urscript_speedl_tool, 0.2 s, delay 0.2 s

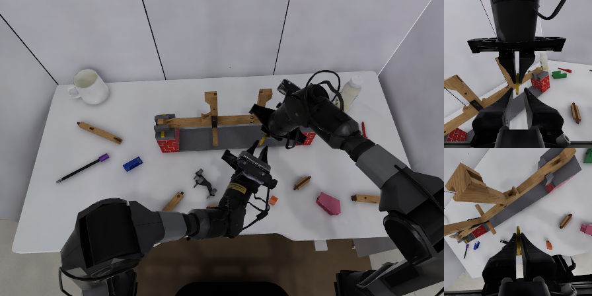R 107 633 358, -19 95 26, 84 30 -46, 6. L 84 642 316, 41 18 89, 84 31 -45, 20. Camera 834, -2 90 44, 100 2 0

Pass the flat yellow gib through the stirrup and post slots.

speedl(in_tool([0.000, 0.000, 0.000, 0.00, 0.00, 0.00]), a=5) # right
rq_move(255) # right
speedl(in_tool([-0.001, 0.000, 0.002, 0.00, 0.00, 0.00]), a=5) # left
rq_move(203) # left
